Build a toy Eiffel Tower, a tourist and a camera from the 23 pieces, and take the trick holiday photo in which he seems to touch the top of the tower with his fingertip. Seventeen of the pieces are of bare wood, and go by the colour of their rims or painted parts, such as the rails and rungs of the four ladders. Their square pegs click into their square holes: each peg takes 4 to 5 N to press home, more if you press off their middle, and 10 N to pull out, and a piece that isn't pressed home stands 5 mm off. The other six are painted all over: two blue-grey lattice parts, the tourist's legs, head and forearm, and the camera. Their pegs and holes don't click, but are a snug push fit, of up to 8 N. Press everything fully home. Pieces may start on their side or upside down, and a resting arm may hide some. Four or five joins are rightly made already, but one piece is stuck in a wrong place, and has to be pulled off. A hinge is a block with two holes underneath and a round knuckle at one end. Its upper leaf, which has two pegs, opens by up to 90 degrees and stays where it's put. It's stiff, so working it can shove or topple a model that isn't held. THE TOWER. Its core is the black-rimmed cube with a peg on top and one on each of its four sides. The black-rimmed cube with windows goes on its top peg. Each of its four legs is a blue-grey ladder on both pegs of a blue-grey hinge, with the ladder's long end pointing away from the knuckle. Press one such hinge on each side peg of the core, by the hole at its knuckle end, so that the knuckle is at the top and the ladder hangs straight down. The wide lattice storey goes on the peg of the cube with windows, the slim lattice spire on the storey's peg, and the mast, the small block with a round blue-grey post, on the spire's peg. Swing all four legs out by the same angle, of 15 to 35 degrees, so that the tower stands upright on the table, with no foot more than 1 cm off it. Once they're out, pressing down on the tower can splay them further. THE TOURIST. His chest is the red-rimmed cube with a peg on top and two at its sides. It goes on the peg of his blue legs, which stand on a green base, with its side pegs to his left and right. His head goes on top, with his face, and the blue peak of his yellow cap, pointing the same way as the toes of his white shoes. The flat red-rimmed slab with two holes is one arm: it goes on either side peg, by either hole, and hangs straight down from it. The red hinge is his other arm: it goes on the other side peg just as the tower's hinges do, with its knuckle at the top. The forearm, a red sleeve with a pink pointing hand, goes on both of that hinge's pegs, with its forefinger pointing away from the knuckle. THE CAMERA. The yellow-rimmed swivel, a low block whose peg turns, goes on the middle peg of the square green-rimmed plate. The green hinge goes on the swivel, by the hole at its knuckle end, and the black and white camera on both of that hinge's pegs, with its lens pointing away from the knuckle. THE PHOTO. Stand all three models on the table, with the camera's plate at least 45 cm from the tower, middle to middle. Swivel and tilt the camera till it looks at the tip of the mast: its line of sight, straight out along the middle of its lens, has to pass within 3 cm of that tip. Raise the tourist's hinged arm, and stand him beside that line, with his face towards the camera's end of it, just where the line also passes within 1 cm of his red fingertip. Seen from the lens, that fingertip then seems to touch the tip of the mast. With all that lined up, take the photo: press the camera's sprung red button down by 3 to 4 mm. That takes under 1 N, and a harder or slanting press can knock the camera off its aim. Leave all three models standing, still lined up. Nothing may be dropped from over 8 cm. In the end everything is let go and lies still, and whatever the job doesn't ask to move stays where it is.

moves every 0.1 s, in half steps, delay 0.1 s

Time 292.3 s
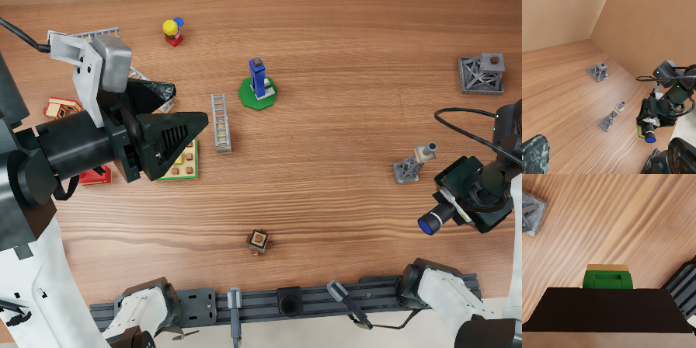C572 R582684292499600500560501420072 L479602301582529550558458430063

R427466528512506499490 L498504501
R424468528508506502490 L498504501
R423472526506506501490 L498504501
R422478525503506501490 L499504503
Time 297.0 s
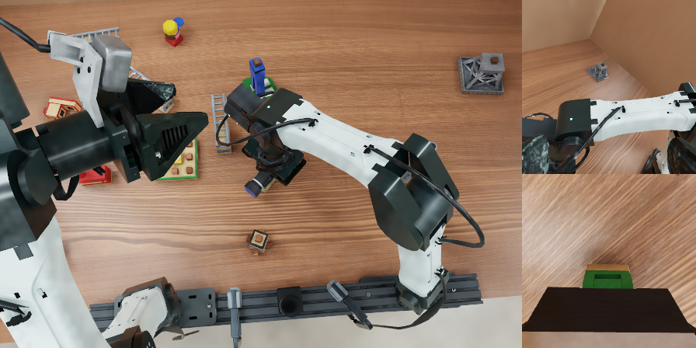C572 R504711319500600501577500436072 L479602301582529550558458430063

R495502506 L498504501
R495502506 L498504501
R495502506 L498504501
R495502506
R495502506 L499504503
R495500506
R495500506
R496500505 L498504501
R496500505 L498504501
R496500505502498499524
R496500505502498499524
R496498505502498499516
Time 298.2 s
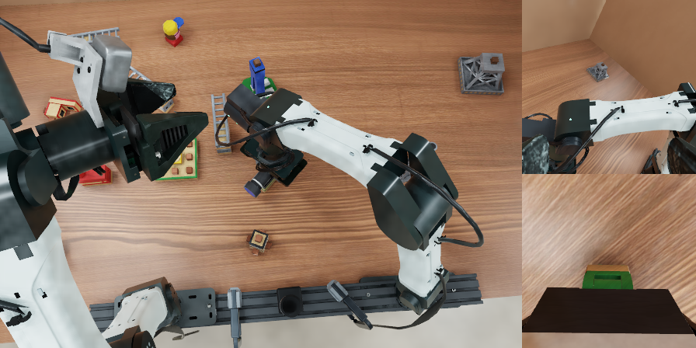C572 R504712319501600500577499436094 L479602301582529550558458430063

R496494508
R496492508
R497492507
R497466507504500502500
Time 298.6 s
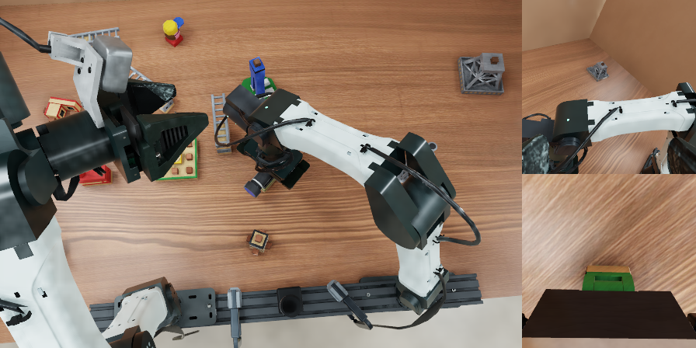C572 R503711319501600500577500437094 L479602301582529550558458430063

R496440505506502505500
R496416505506502505500
R498400504507500507500
R518412526509498513500
